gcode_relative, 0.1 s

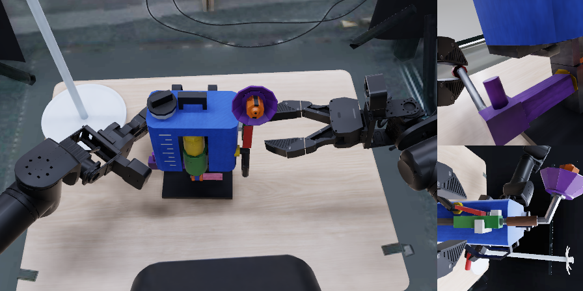R 498 -123 196, 7 98 -21, 100 -7 1, 60. L 648 120 63, 78 -51 -35, -15 39 -91, 19. Camera 19 0 906, 54 -3 -84, -5 -100 0

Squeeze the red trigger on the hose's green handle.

T1 G91 G1 X0.0 Y0.0 Z0.0 A0.0 B0.0 C0.0 S61.6
T2 G91 G1 X0.3 Y0.0 Z-1.8 A0.2 B0.9 C0.2 S0.0
